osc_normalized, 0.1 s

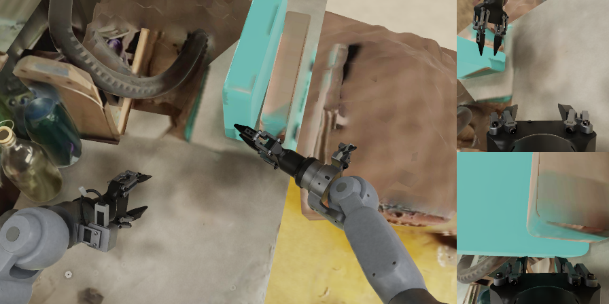R 669 -15 78, 48 86 -20, 6 -26 -96, 46. L 479 147 95, 62 -31 -72, -76 2 -65, 68. Camera 146 -95 1024, 44 9 -89, 20 -98 0

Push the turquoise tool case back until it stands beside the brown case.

[0.011, -0.002, 0.000, 0.000, 0.000, 0.000, -0.04, 0.000, 0.000, 0.000, 0.000, 0.000, 0.000, -0.51]
